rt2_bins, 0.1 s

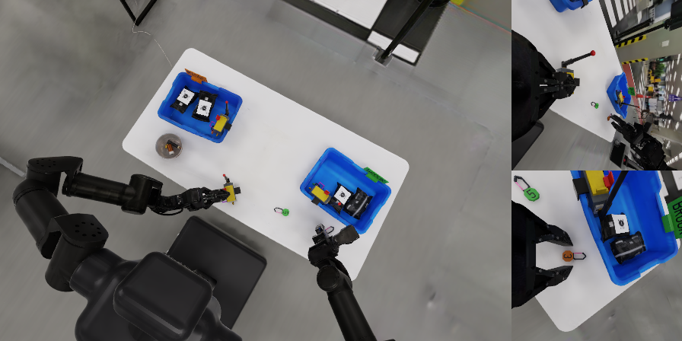R 380 -365 33, 31 -16 -94, -45 -89 0, 51. L 302 70 103, 58 -60 -55, -72 -69 1, 0. Camera 292 -82 1152, 15 9 -98, 52 -85 0

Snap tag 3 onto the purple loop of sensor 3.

0 129 128 126 128 128 128 127 129 127 126 128 128 128 255
